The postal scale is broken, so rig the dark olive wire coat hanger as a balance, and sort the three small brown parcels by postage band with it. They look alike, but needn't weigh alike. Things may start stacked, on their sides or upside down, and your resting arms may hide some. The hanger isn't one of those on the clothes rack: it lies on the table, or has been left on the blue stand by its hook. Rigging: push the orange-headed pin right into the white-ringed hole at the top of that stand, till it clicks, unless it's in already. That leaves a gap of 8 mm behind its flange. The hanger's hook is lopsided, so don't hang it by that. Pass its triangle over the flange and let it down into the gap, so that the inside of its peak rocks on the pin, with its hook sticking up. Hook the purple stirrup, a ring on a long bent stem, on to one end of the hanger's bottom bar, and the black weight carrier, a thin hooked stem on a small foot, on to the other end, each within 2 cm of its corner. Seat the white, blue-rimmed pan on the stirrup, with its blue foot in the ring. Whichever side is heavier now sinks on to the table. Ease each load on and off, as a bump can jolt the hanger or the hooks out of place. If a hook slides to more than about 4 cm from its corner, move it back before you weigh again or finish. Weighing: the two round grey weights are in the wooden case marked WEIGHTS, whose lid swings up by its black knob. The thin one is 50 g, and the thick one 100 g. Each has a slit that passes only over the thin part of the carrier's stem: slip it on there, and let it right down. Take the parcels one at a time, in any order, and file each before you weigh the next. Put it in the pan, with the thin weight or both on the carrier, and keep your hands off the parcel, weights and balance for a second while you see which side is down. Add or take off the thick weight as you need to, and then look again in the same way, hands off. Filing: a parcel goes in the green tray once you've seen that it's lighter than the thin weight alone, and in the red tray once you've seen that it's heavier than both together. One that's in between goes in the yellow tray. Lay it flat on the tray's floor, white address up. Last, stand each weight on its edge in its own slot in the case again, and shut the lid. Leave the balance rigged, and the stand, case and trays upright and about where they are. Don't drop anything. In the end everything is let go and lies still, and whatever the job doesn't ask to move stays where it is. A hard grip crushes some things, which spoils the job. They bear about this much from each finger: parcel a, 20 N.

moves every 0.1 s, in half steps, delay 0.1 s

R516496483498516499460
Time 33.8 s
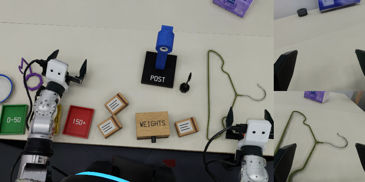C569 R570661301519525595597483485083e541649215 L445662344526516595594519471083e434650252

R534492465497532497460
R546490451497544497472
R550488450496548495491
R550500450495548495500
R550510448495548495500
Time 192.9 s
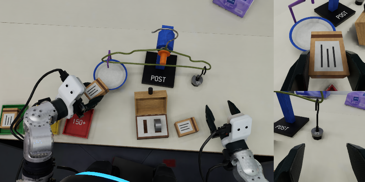C569 R550661304480521596598500520059e566623225 L469657315566549557565501424042e437652248

L518510547
L520506546
L510508526
L507506523
L509502523
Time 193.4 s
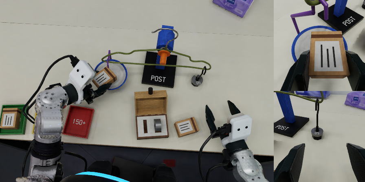C569 R550661304480521596598500520059e566623225 L473659323566551556565500424042e440651257

L510498526
L509498523
L506500521
L508498521
L506498519
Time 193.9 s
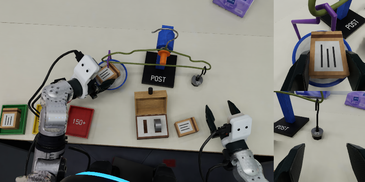C569 R550661304480521596598500520059e566623225 L475659327565552555565500424042e441650260

L506496519
L502496516
L501496510
L500496506
L498494507
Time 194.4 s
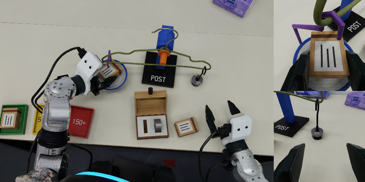C569 R550661304480521596598500520059e566623225 L477659329565552555565500424042e442650262

L498494507
L498494507
L497496505
L497498503
L497498503
hold
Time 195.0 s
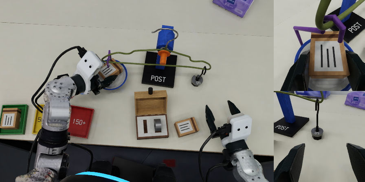C569 R550661304480521596598500520059e566623225 L477659329565551556565500424042e443650262

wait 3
L500516500
L502530499
L508542498
L513542496
L519540494
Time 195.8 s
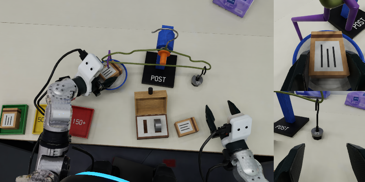C569 R550661304480521596598500520059e566623225 L476663330564552557566501425042e443651260

L523540493
L527542492
L529540492
L521528494
L513516494
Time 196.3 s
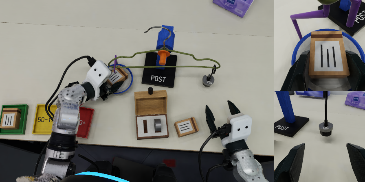C569 R550661304480521596598500520059e566623225 L481671329564551557566501425042e446652258

L505506495498500499516
L505504495498500499516
L505504495498500499511
L505504495
L505504495
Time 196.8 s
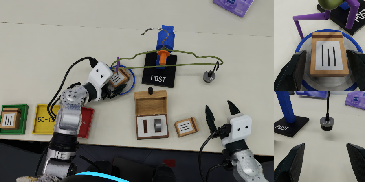C569 R550661304480521596598500520059e566623225 L481672329564551557566501425057e447652257

L503502495
hold
L496486499
L490472501
L484460502
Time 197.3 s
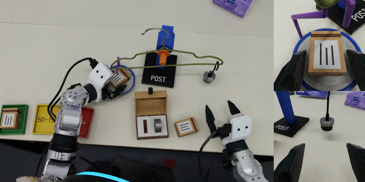C569 R550661304480521596598500520059e566623225 L481672329564552557566500425057e447652257

L483456505
L481456506
L481456506
L482466501
L484474496
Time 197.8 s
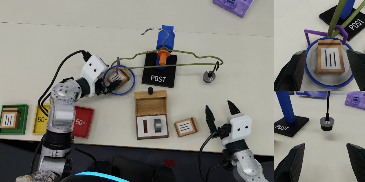C569 R550661304480521596598500520059e566623225 L479663329565551556566500424057e444651260

L475480486
L467482478
L464484477
L477486486
L480488489
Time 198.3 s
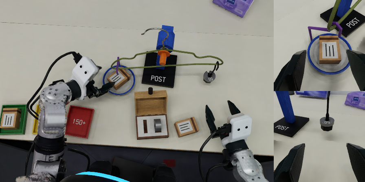C569 R550661304480521596598500520059e566623225 L473659325564552557566501425057e441651259

L480492489
L480492487
L483492490
L485492490
L485494490
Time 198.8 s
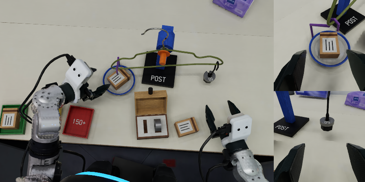C569 R550661304480521596598500520059e566623225 L470657323564551557566501425057e439651257

L483494490
L486496494
L491498496
L496500499
L496500499
